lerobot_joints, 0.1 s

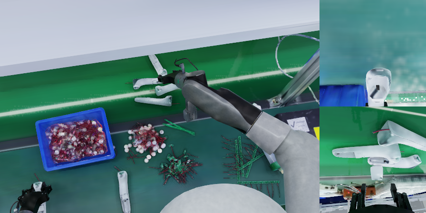R joints 62 22 -67 -66 -85 -40 37, 631 -53 94, 59 23 -77, -24 97 10, 50. L joints -60 109 112 -123 98 6 -16, 300 435 72, 71 1 -70, -2 100 -1, 27. Camera 117 62 1073, 37 -6 -93, -16 -99 0
{"right_j1.pos": 62.2, "right_j2.pos": 21.7, "right_j3.pos": -67.4, "right_j4.pos": -66.4, "right_j5.pos": -85.5, "right_j6.pos": -40.4, "right_j7.pos": 36.8, "right_grip.pos": 72, "left_j1.pos": -60.5, "left_j2.pos": 109.0, "left_j3.pos": 111.6, "left_j4.pos": -123.1, "left_j5.pos": 98.1, "left_j6.pos": 6.2, "left_j7.pos": -16.0, "left_grip.pos": 38}

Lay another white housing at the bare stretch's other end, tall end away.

{"right_j1.pos": 62.7, "right_j2.pos": 21.5, "right_j3.pos": -68.0, "right_j4.pos": -65.6, "right_j5.pos": -86.2, "right_j6.pos": -40.4, "right_j7.pos": 36.0, "right_grip.pos": 73, "left_j1.pos": -58.6, "left_j2.pos": 102.9, "left_j3.pos": 115.6, "left_j4.pos": -118.5, "left_j5.pos": 99.6, "left_j6.pos": 11.8, "left_j7.pos": -18.2, "left_grip.pos": 0}
